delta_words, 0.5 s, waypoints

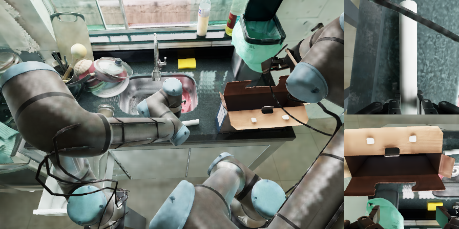R 342 498 480, -2 88 48, -100 -1 -3, 88. L -12 897 491, 0 100 0, -16 0 99, 26. Camera 917, -2 85 53, 100 2 0

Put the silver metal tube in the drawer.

R open 1 L left 143 up 108 near 13 ccw 3 close 26
